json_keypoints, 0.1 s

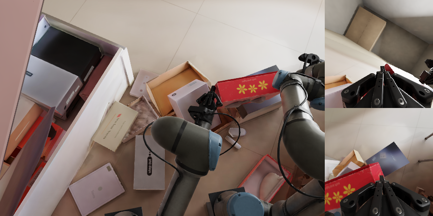R 498 -599 452, 31 15 -94, -31 -92 -25, 0. L 525 -265 458, 87 -49 5, -44 -72 53, 0. Camera 52 63 1579, 35 -7 -93, -18 -98 0
{"right": {"points": [460.4, -617.3, 564.6, 501.0, -589.9, 454.6, 494.8, -608.3, 449.6]}, "left": {"points": [420.6, -205.7, 452.0, 520.6, -271.8, 463.7, 529.4, -257.3, 453.1]}}

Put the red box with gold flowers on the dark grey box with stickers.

{"right": {"points": [454.2, -630.4, 559.2, 495.2, -601.5, 449.7, 488.7, -619.9, 444.3]}, "left": {"points": [416.4, -223.6, 448.0, 514.3, -292.8, 459.0, 523.5, -278.7, 448.3]}}
